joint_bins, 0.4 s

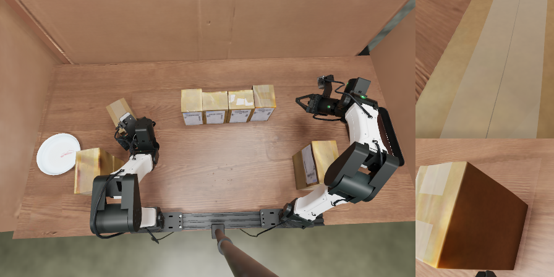R joints -26 108 83 -48 -54 -21, 427 -311 174, 54 60 -58, 24 -78 -58, 0. L joints 1 91 32 23 -40 -20, 366 362 99, 62 64 -46, 69 -72 -7, 93. Camera 34 43 908, 32 0 -95, -3 -100 -1

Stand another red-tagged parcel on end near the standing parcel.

128 128 128 128 128 128 0 129 134 132 128 129 129 255
